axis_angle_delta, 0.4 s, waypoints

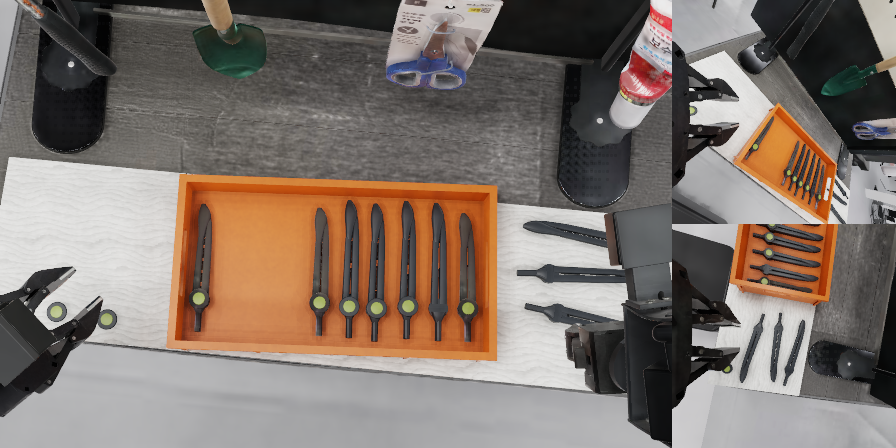R 390 -264 86, 22 3 -98, 18 -98 1, 30. L 383 231 123, 64 -34 -68, -65 -71 -26, 30. Camera 298 -21 950, 21 2 -98, 9 -100 0

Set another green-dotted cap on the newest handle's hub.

right position: -0.7 -4.0 -0.4; rotation: -0.14 0.97 0.22 6.7; gripper: 3.1
left position: 0.0 0.0 0.0; gripper: 3.1
